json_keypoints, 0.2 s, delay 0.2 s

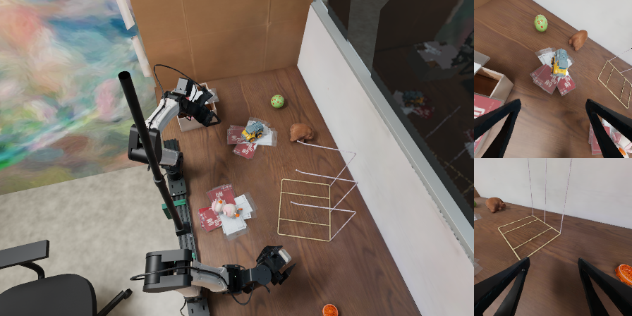R 334 -227 133, 89 33 -32, 36 -93 2, 71. L 211 401 183, 73 2 -68, 32 -89 32, 91. Camera 101 -458 1240, 13 51 -85, 97 -24 0
{"right": {"points": [228.2, -266.6, 172.4, 318.2, -184.2, 132.4, 350.8, -269.3, 134.4]}, "left": {"points": [123.4, 399.1, 265.2, 228.6, 351.3, 200.9, 193.3, 450.4, 165.4]}}

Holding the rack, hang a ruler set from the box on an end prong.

{"right": {"points": [304.8, -282.1, 178.8, 387.8, -190.8, 149.9, 426.9, -262.7, 151.2]}, "left": {"points": [140.6, 474.0, 307.4, 214.1, 419.8, 211.8, 192.7, 527.9, 198.6]}}
